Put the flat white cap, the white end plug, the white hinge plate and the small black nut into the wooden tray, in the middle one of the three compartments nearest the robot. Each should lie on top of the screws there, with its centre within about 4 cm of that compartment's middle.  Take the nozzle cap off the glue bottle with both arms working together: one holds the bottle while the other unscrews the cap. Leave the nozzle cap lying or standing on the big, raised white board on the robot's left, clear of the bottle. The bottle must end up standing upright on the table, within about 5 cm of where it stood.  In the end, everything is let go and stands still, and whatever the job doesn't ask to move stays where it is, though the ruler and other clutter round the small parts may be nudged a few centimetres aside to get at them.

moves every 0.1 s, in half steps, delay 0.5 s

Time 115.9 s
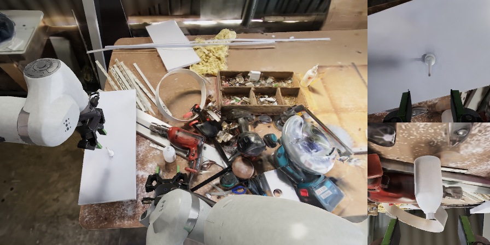C561 R490689308497560580400500496066e554555232 L432665326500600499516501599045e418552217

done
